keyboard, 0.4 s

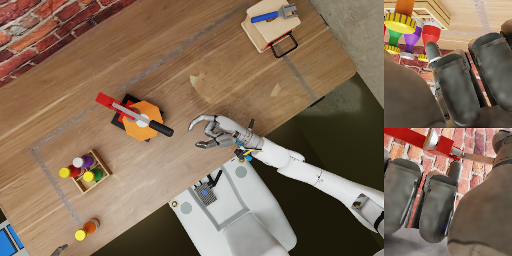R 17 761 31, -90 -12 -41, 43 -24 -87, 40, tips -69 -136 233, -65 -186 234, -33 -144 134, -12 -146 130, 7 -153 122. L -367 841 -348, 38 77 52, -80 0 60, 65, tips -63 126 220, -63 204 221, -24 149 122, -4 151 119, 16 156 110. Camera 979, 1 100 7, 100 -1 0

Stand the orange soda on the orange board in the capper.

R> a5 r30 w3 i12 e11 j2 z3 L> z3
